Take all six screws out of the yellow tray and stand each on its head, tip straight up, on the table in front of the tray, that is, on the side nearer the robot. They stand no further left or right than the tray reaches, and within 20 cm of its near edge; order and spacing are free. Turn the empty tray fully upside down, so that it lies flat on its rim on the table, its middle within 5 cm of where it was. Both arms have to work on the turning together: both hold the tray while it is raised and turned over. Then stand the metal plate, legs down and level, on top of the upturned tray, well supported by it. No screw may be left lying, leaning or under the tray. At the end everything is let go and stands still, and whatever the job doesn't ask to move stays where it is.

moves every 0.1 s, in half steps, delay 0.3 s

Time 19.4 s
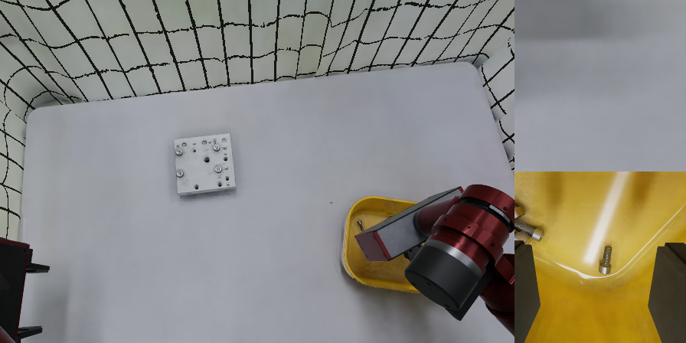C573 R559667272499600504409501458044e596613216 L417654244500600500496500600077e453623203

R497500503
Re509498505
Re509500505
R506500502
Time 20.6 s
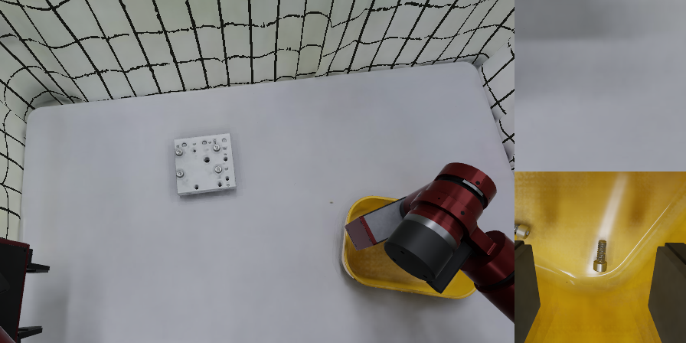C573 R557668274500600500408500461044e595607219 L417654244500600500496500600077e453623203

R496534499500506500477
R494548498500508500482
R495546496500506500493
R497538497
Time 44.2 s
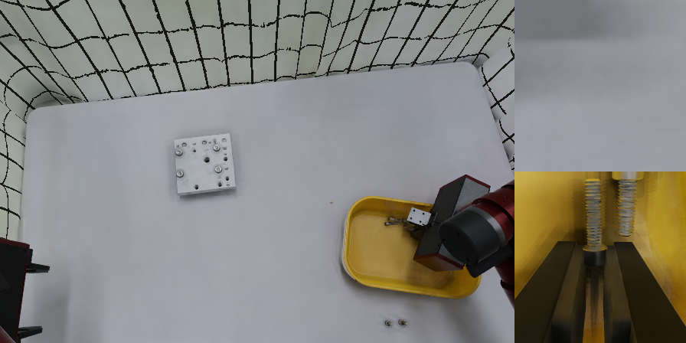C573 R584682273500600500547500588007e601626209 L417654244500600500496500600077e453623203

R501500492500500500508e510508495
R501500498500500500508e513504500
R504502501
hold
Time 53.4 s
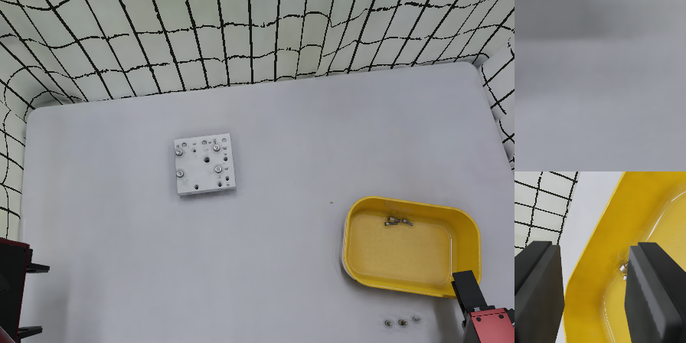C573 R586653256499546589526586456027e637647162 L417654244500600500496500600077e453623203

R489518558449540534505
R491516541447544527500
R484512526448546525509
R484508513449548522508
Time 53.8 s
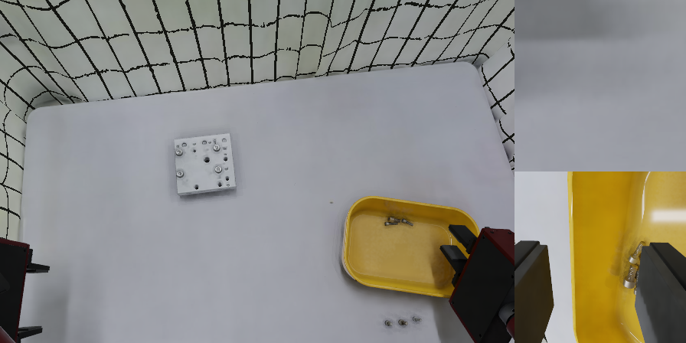C573 R587659269500574567488567426034e619645176 L417654244500600500496500600077e453623203

R486506503449550517500
R488504498449552515500
R489508496459542513500
R491514495467532509500
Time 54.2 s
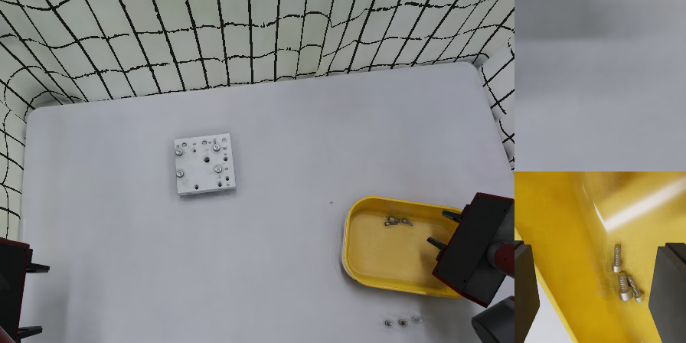C573 R585664272504597526445524420044e603632199 L417654244500600500496500600077e453623203

R497516497481520506500e514482531
R499514502493508502500e519498513
R506510502
hold
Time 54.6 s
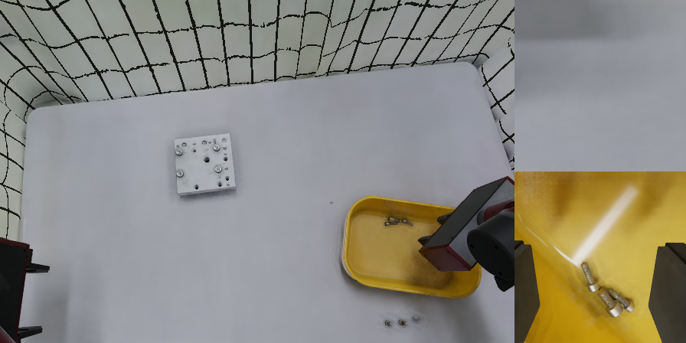C573 R583667271500600502426501432044e600624210 L417654244500600500496500600077e453623203

hold
hold
R499510502500498500483
R500518504500498500483
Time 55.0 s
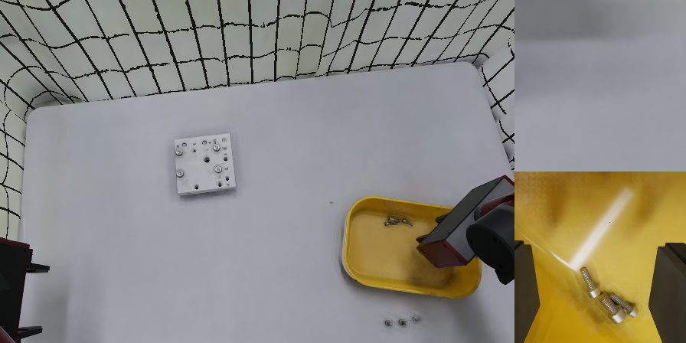C573 R584668271500600500425500434044e602623212 L417654244500600500496500600077e453623203

R501534509500498500477
R501546515500496500482
R503546510500496500493
R502540505
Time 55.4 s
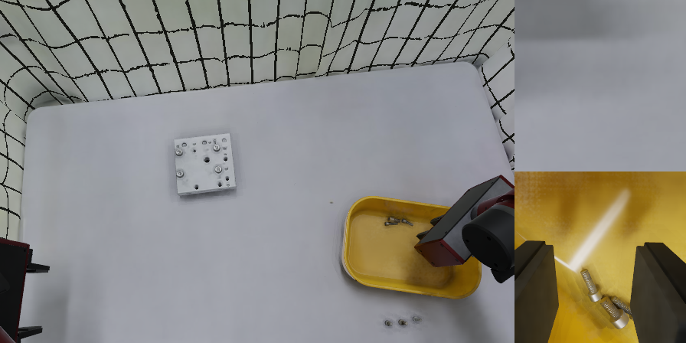C573 R583672273500600500426500433018e602624212 L417654244500600500496500600077e453623203

R502526501
R503514499e513502505
R500510500e513502505
R504508501
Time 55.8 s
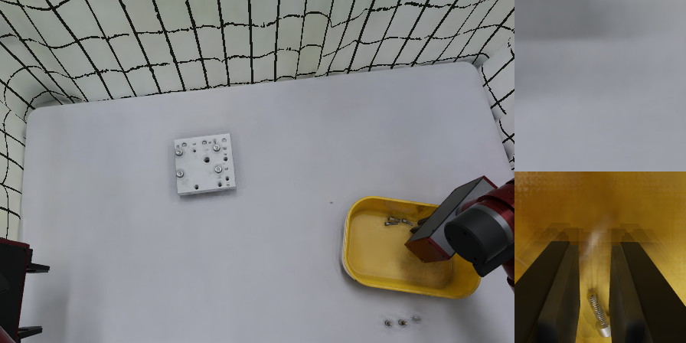C573 R584680274500600500427500432012e604624212 L417654244500600500496500600077e453623203

R497504501
R492502504
R488500504
R486500503
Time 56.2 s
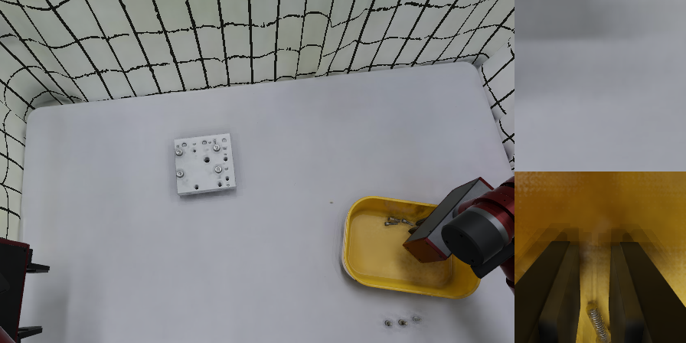C573 R584682274500600500427500432012e605625212 L417654244500600500496500600077e453623203

R485500501
R483500500
R489502500
hold
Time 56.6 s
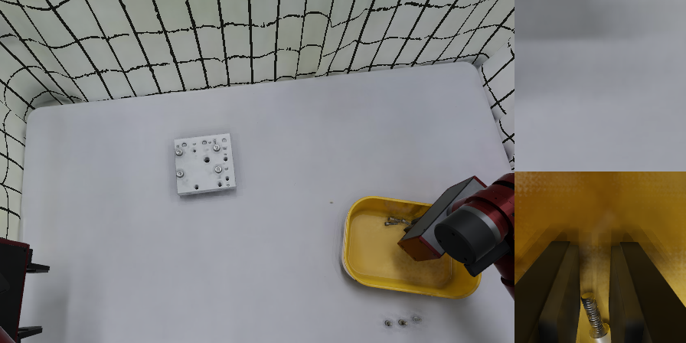C573 R581682275500600500427500432011e604623213 L417654244500600500496500600077e453623203

R500502500500500500489
R500502500500500500489e511498506
Re511498506
R504500501
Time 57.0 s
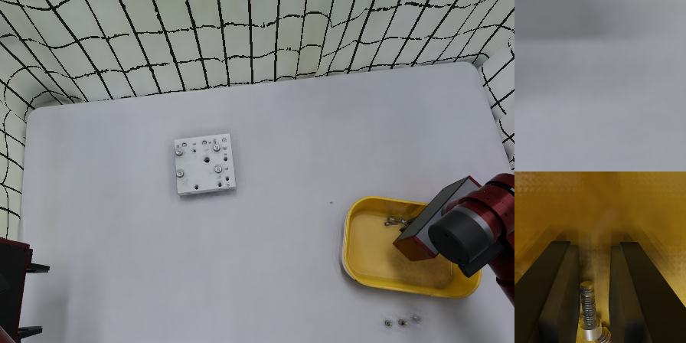C573 R580682275500600500427500432006e603623213 L417654244500600500496500600077e453623203

hold
hold
hold
hold
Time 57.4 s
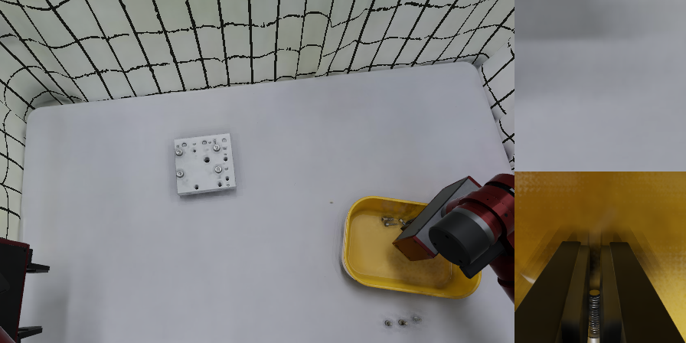C573 R580682275500600500427500432004e604623213 L417654244500600500496500600077e453623203

hold
hold
R500494500
R500486500
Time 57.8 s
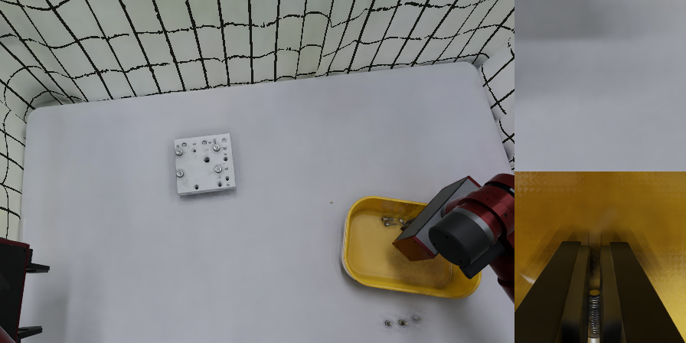C573 R579682275500600500427500432004e604623214 L417654244500600500496500600077e453623203

R498474499506490500497
R496468499512482502497
R491472495523470502497
R490476492531462503497
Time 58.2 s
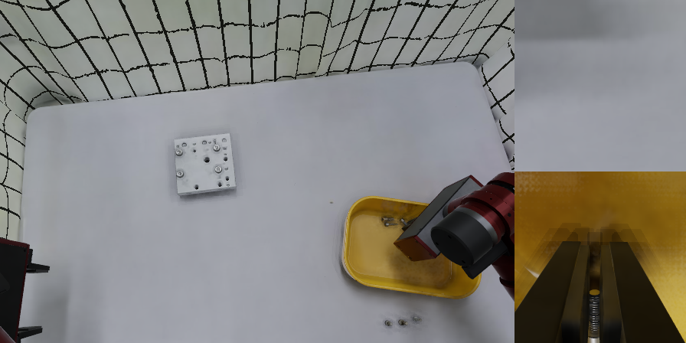C573 R579680275500600501428501431004e605623213 L417654244500600500496500600077e453623203

R490478486534456500497
R490476486537452497497
R487470482543450494497
R489466479548448492497
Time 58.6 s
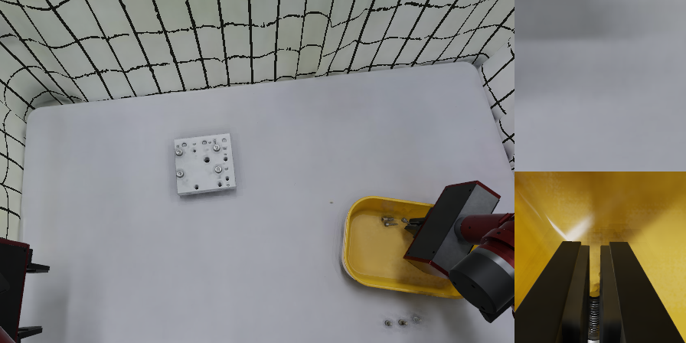C573 R577672274495597523451518415004e608632203 L417654244500600500496500600077e453623203

R491462473557446485497
R493458467561446478497
R496462454564452466497
R499462446568458459497
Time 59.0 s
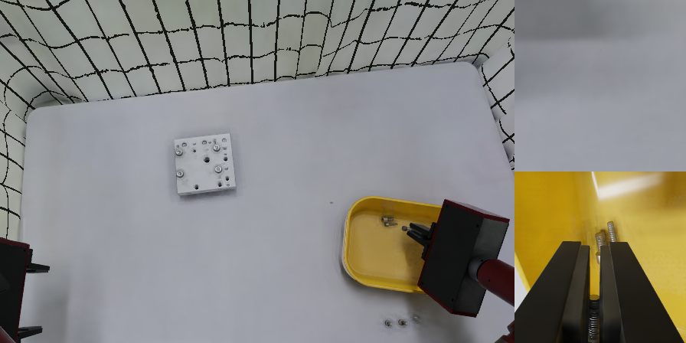C573 R574663272486582555488554417004e618642188 L417654244500600500496500600077e453623203

R495480434563464451497
R495494428558474441497
R488510423553480432497
R485524420549482426497
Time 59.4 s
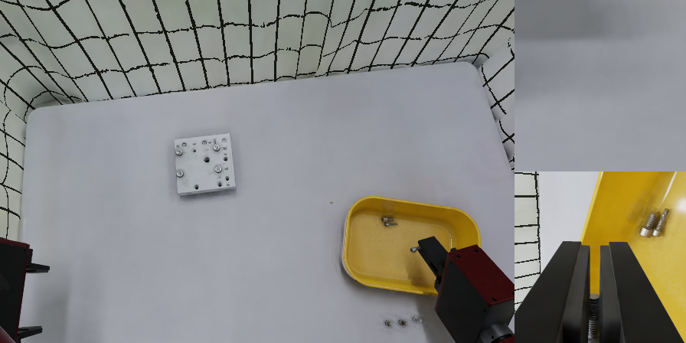C573 R573654264483554582525583451004e633647173 L417654244500600500496500600077e453623203

R480536420544486420497e499500468
R476546421541488417497e481502470
R473550424536490421497
R473550430532494424497
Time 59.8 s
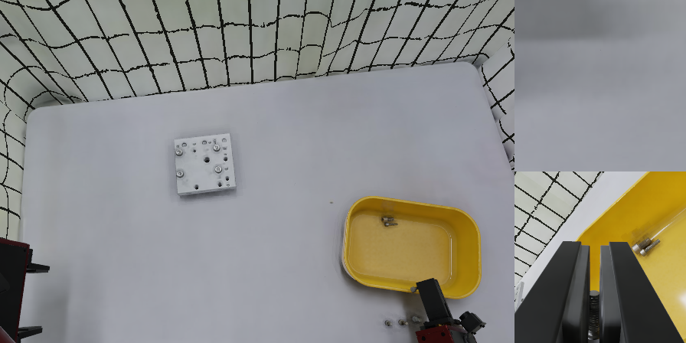C573 R571656248490524597572569490004e642647164 L417654244500600500496500600077e453623203

R476548444527496440497
R480548456520496452497
R488536474510498472497
R493524489504498489497
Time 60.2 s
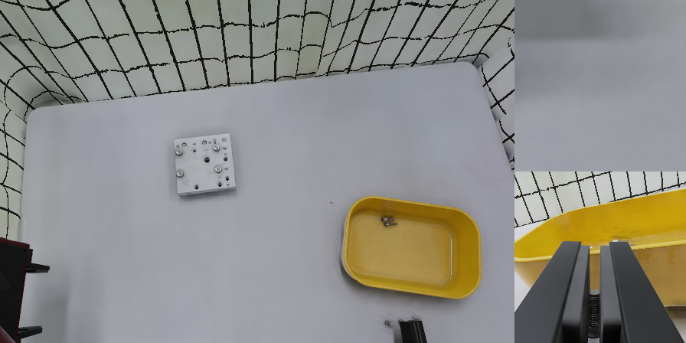C573 R566667232493501600599514507004e635648160 L417654244500600500496500600077e453623203

R497512497
hold
hold
hold
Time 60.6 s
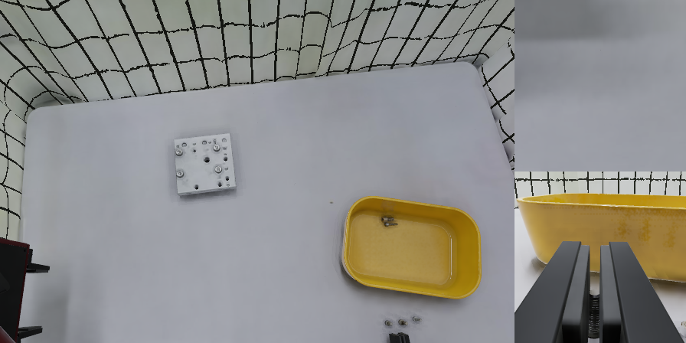C573 R564672228491497600600500509004e631648159 L417654244500600500496500600077e453623203

R500506500
R500512500
R500514500
R500516500
R498512499
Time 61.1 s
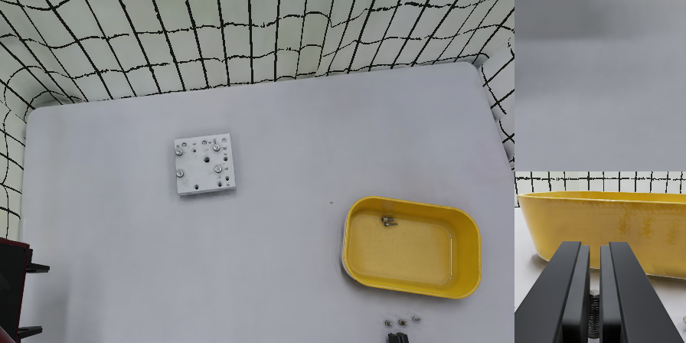C573 R564673228491497600600500509004e631648159 L417654244500600500496500600077e453623203

R498508499
R500504500499500502514
R500502500500500500510
hold
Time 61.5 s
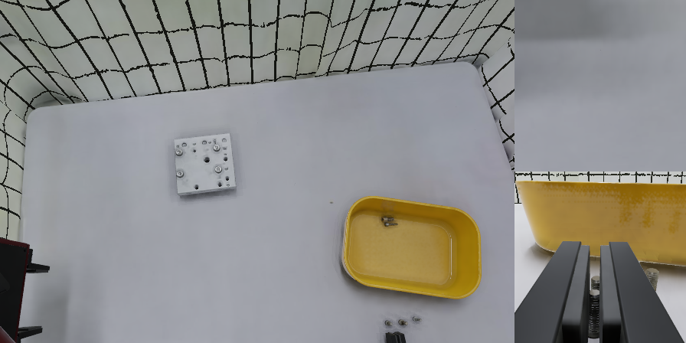C573 R564676228491496600600500509004e629648159 L417654244500600500496500600077e453623203

hold
hold
hold
R500492500
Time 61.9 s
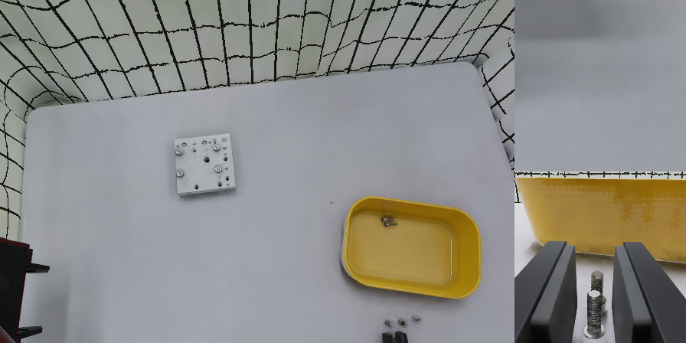C573 R564677228491497600600500509014e629648159 L417654244500600500496500600077e453623203

R501484498
R503462499
R503442497499502502500
R511436517492502510500
R518436537486502516500
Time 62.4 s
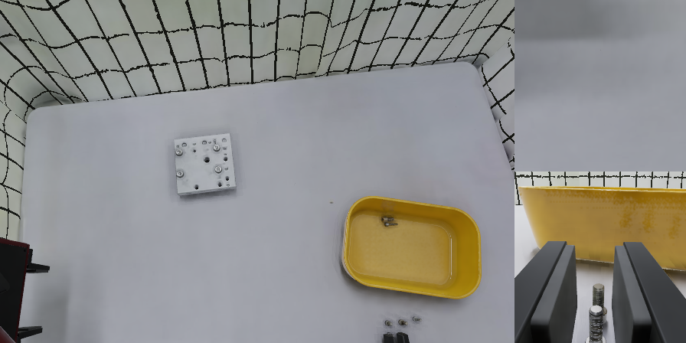C573 R564672228491496600600499509014e631648159 L417654244500600500496500600077e453623203

R532444569476506531505
R538454593466506545505
R534460609458510555508
R528466619452514561506
